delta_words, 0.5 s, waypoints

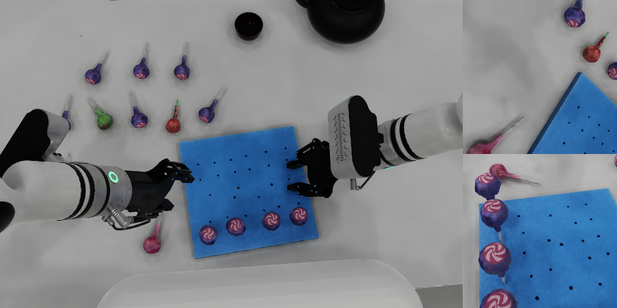R 102 750 222, -59 81 1, 1 -1 100, 31. L -79 667 176, 42 88 23, 60 -45 66, 45. Camera 774, 0 94 33, 100 0 0

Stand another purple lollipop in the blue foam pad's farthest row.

R right 3 down 3 near 2 tipright 1 close 1 L down 7 away 54 tipaway 26 cw 35 tipleft 20 open 1
